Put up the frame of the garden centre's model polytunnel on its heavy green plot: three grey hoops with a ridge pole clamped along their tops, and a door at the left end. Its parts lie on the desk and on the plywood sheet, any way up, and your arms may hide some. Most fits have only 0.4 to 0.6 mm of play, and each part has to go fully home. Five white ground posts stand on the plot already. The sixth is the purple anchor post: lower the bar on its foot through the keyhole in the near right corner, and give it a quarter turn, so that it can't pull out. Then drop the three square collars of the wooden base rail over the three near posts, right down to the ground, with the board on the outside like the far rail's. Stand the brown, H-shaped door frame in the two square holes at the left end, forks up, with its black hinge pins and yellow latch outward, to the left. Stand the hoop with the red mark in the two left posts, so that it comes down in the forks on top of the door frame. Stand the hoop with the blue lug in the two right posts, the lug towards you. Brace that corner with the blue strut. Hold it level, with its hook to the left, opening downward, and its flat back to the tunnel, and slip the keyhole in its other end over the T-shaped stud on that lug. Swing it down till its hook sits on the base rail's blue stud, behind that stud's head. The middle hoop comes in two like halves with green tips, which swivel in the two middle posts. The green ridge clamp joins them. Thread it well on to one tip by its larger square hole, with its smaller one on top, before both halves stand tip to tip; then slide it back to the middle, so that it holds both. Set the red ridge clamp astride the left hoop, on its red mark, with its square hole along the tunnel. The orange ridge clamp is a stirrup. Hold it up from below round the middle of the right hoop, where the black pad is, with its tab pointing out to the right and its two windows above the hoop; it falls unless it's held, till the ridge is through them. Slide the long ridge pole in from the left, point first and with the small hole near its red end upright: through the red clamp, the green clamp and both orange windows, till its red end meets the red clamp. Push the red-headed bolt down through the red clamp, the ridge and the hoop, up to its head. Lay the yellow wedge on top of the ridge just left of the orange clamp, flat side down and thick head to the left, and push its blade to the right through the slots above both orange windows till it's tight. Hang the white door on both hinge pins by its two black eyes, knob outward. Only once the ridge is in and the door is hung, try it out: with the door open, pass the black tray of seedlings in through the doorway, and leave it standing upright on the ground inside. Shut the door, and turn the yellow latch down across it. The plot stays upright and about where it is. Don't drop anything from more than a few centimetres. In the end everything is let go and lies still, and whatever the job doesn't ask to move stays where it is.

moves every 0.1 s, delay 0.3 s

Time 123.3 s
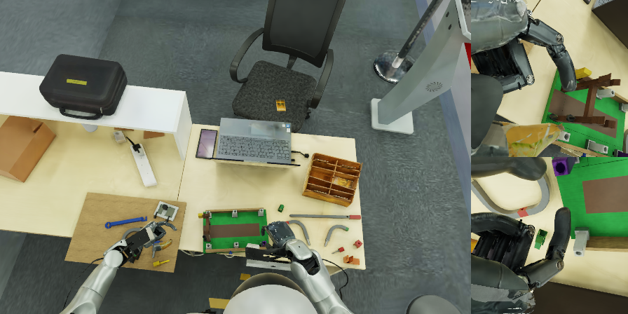C563 R530803320470595504470486594030e586777243 L444780318594525477483476404035e382752243

R528509521497509497500 L493497500
R528508521497508498500 Le503504497
R528508521497508498500 Le504505497
R527507520497508498500e496497512 L502502498
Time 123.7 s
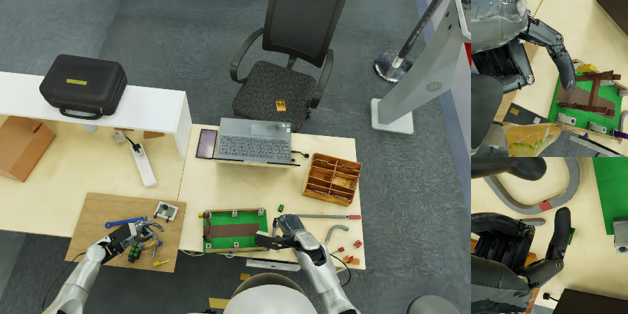C563 R542806329475597503481492598030e587776247 L434775317593519469475469408035e377746244

R524506518497507498500e495497511 L501502498
R515504512498505499500
R510508509499504499500
R508512507499503499500
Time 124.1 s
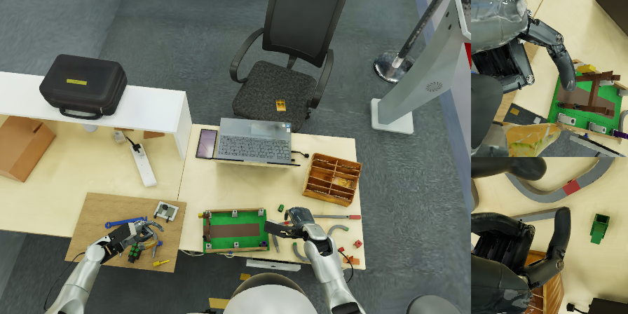C563 R553810337478598502492497600029e587775251 L434775317593519468475469408035e378747244

R506511506
R505508506500502499500
R505507504
R503506503499501500500
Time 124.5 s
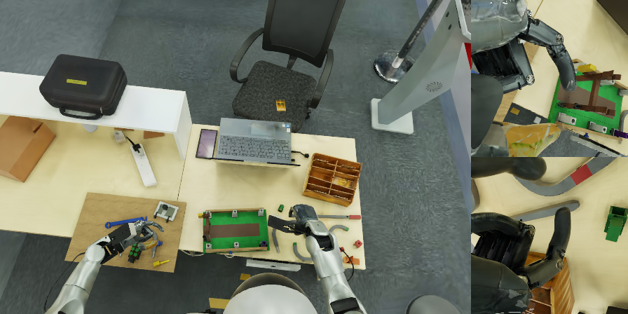C563 R557813341480598501497499600029e586774254 L434775317593519468475469408035e378747244

R503505503
R503504503500502500500 Le503505498
R502504503 Le504505497
R502505502
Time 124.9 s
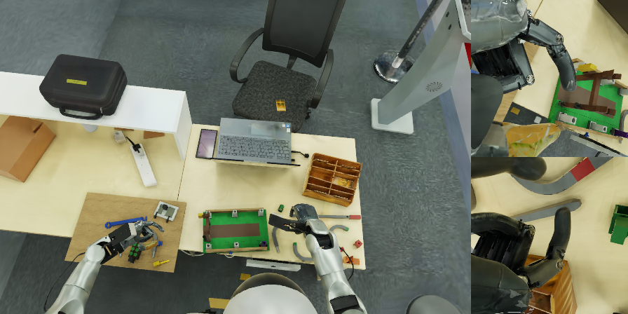C563 R559816342480598500499499600029e586773256 L434775316593519468475469408035e378747244

R502503502
R501501501
hold
hold
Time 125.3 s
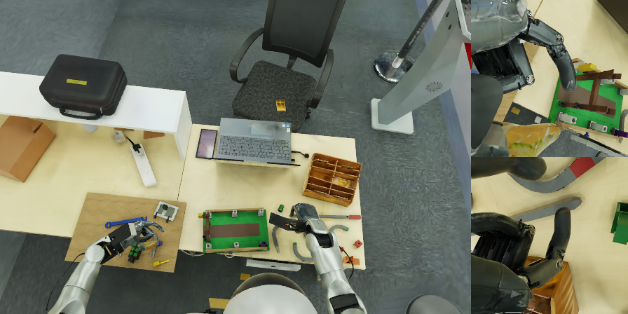C563 R560818343480598501500499600029e586773256 L434775316593519468475469408035e379748243

hold
R500503500
R500506500499501499500
R499506500
R498505500
R498506500
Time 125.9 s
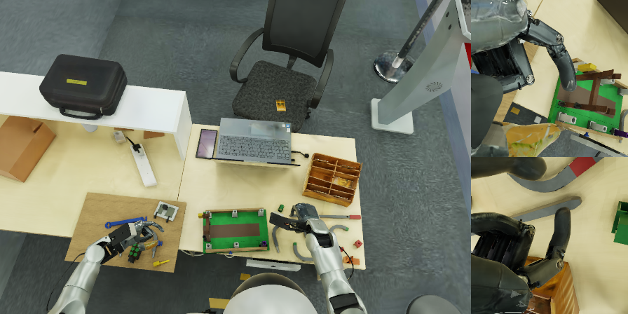C563 R560819343481598501501500600029e586773257 L434775316593519468475469408035e379749243

R498506499
R498506500
R498506500
R498506500
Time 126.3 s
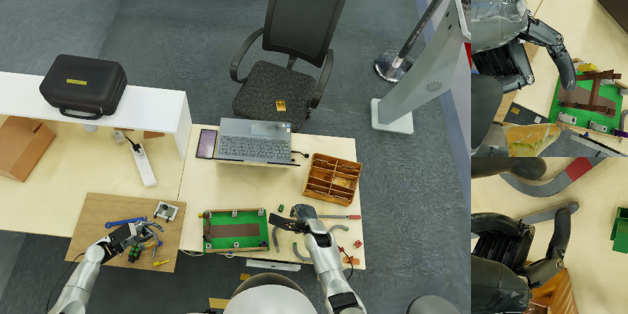C563 R560821343481598500502500600029e585773257 L434775316593519468475469408035e379749243

R498506500
R498506499
R498505499
R498506500
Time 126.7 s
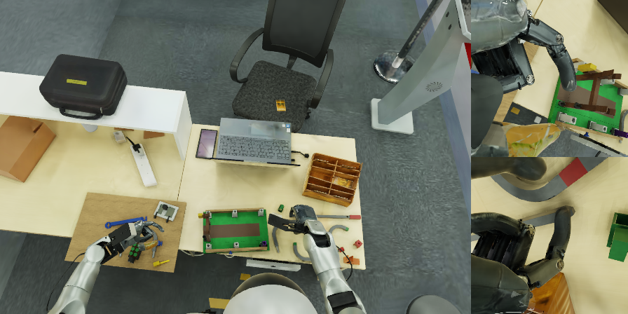C563 R560824343481598500502500600029e585772258 L434775316593519468475469408035e379749243

R497507500
R497506500
R499503499
R500500500
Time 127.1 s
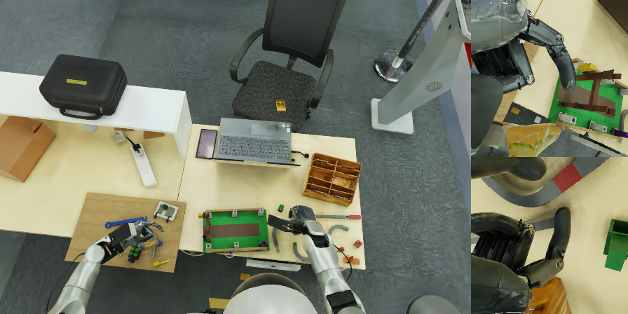C563 R559826343481598500502500600029e584772258 L434775316593519468475469408035e379749243

hold
hold
hold
hold
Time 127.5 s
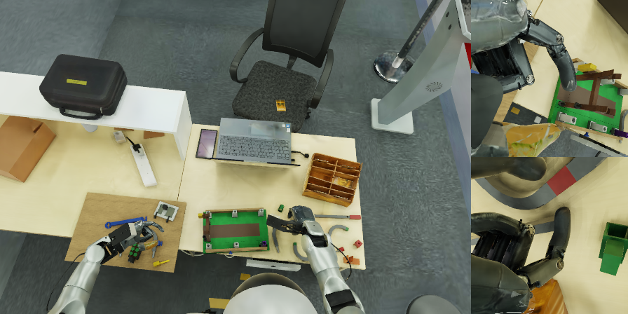C563 R558827343481598500501500600029e584772258 L434775316593519468475469408035e379749243

hold
R500499500
hold
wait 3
R500500500500500500474
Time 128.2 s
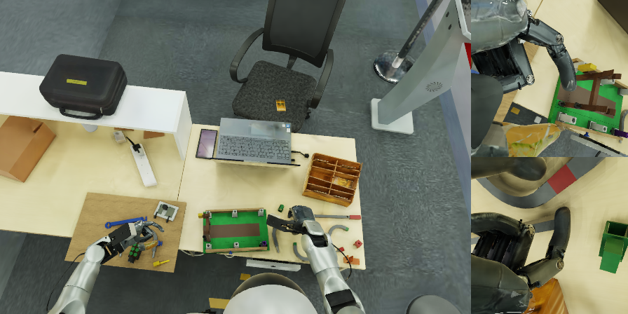C563 R558826343481598500501500600029e584772259 L434775316593519468475469408035e379749243

R500500500500500500474
R500500500500500500493
R500501500500500500493
R500501500500500500493
hold
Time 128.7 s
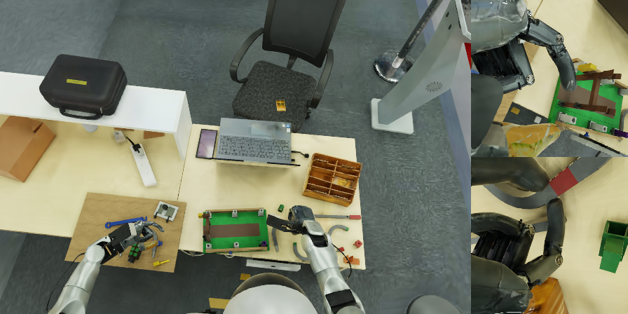C563 R558826344481598500501500600011e584772258 L434775316593519468475469408035e379749243

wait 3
R500479498
R500457498
R500468500
R500491500
R501502498
hold
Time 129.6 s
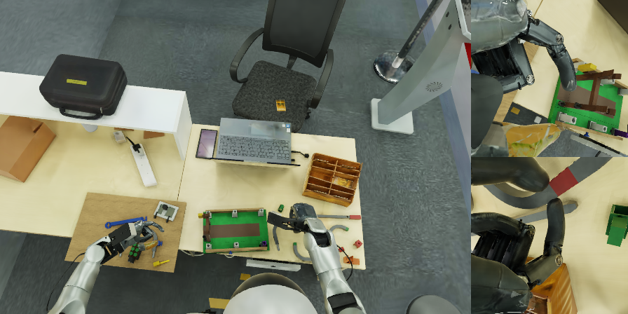C563 R558817343481598500501500600011e585773257 L434775316593519468475469408035e379749243

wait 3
R492489493501495505493 L512495498507502501493
R485477487501489510493 L524490496514504502493
R489481489501491508493 L521490496511503501500
R490481489501492507493 L521490496511503501500
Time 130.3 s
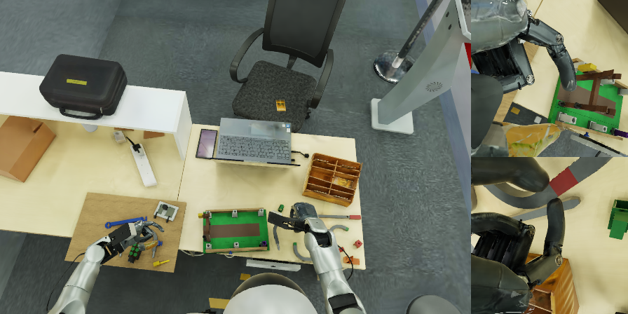C563 R558815343480598500500500600011e585773256 L435775316592520468475470408035e379749243

R485476485501489510493 L525489495515504502500
R489481490501492508493 L521490496511504500500
R490482490501492507493 L522489497511504501500
R485476486501489509493 L526487496515505502500
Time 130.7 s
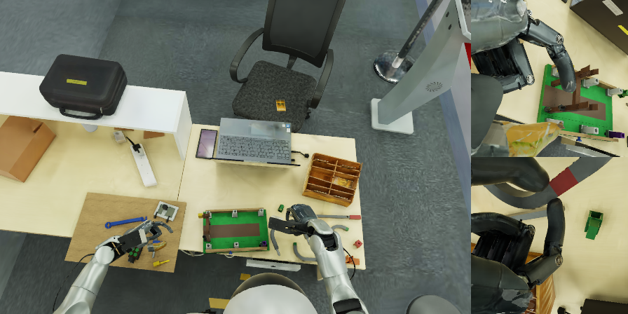C563 R552806337467594497485498599011e588774254 L444771314590530468471487405033e381751243

R489480490501492507493 L521488497512504500500e511511502
R489481489501492508493 L521489497512503501500e512511502
R485476486501489510493 L527487496515504501500
R489481490501491507493 L522488497511504500500
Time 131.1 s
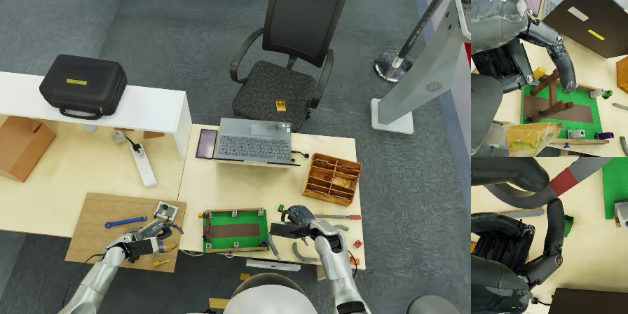C563 R546797332456590493472494596011e591774252 L453767313587538468465502406033e384754244

R490481490501491507493 L522488497511504501500
R486475487502489510493 L526487496515505502500
R489479491502492508493 L521488497512504501500
R489480491501492507493 L521487497512504500500
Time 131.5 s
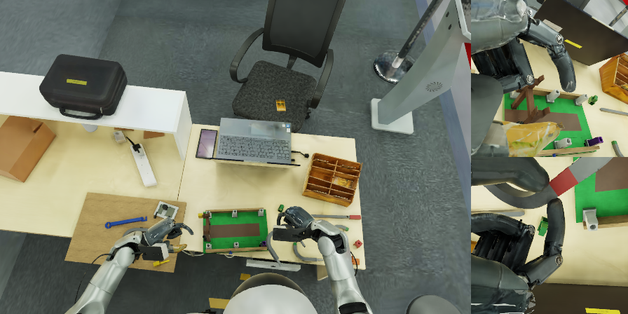C563 R541789327447584486460490591011e592774252 L462764311584545471460517410033e388757245

R485475487501489510493 L527487496515504501500
R487479491502491508493 L522487497512504501500
R487480491501491507493 L521487497512504501500
R484474486501489510493 L526487496515504502500
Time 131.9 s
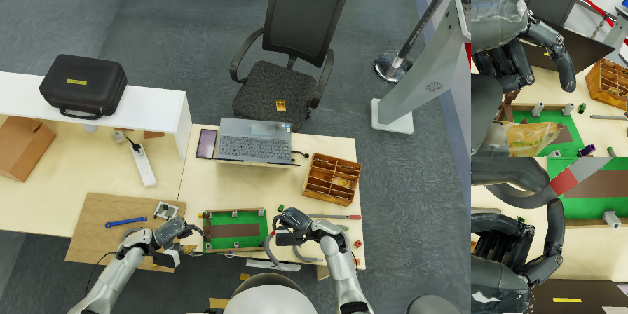C563 R536781322439576479450483585011e592773253 L472760309581553475454531417033e391759248

R487479490502492508493 L522488496512504500500
R487480490502491507493e505496507 L521487497512504500500
R484475486501488510493e505495510 L526486496515505502500e508498520
R489481491501492507493 L521487496512504501500e505497519
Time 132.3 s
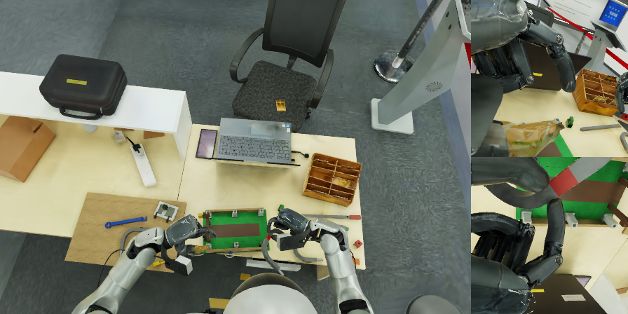C563 R530772317433568471441475577011e592772256 L481756307578559481448544427033e395761253

R488481490501492507493 L520487498512504501500
R484475486501488510493 L526487496515505502500
R487480490501491508493 L522486496512504501500
R494492497501497503493e505496506 L522486496512504500500
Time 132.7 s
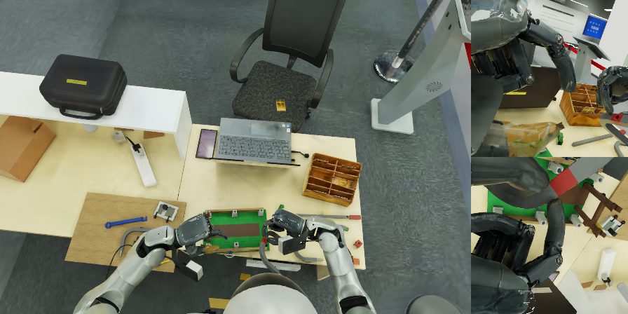C563 R525763312429560463435466568011e592771258 L490752306575564487443554438033e399762259

R498498499e509497503 L524488496514504501500
L521487496512504501500e508493521
L518493497508503500500e505493518
L515498500506502500500
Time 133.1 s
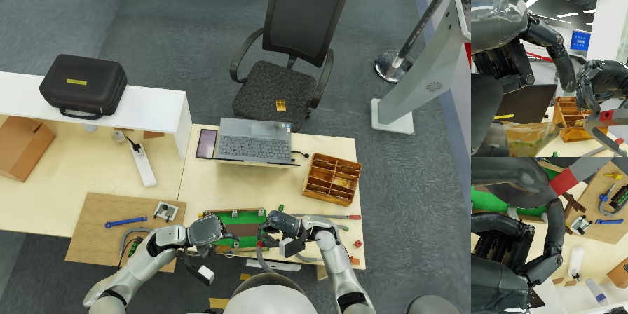C563 R521757309428554456432460562011e591770261 L499749304573569495438562452033e404762265

L513501500505501501500
L512500499504501500500
L510499499503501500500
Re507497502 L508499499e502495508
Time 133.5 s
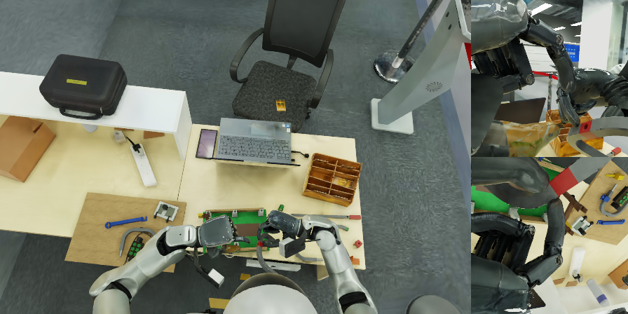C563 R521757309428554456432460561011e593770261 L507747303572570499435566462033e407760271

Re507497503 L506500500502501500500e500494509
L504500501
L505500501503501500500
L506500500
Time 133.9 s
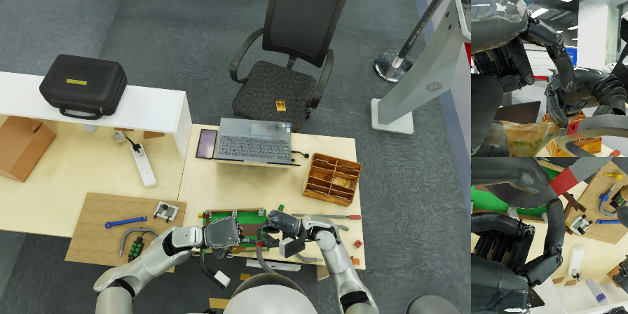C563 R521757309428554456432460561011e594769261 L511748303571570501435567465033e410760273

L504499499
L502499499
Le498496504
Le497496504
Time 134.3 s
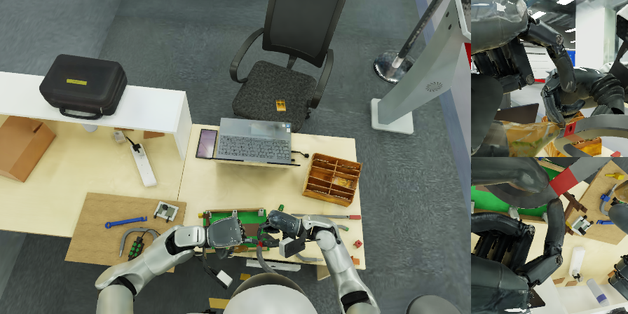C563 R521757309428555456432460561011e594769261 L512748303571570502434568467033e411760275

hold
hold
hold
L505505500501501501500
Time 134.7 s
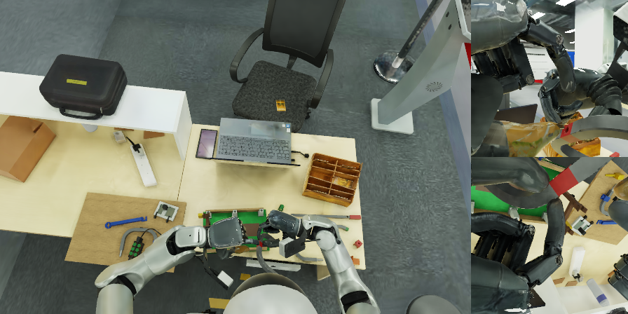C563 R521757309428555456432460561011e594769261 L513748303571570502434568467033e411759276

L509509500502501502500
L510508499
L506503499
L505503499
L505505499e501497505
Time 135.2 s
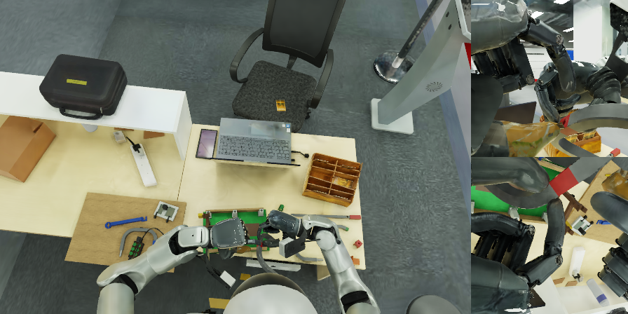C563 R521757309428555456432460561011e594769261 L515751303570571503433567468033e412759276

L505505498501501500500e501496506
L503503501
L504503501
L505503500
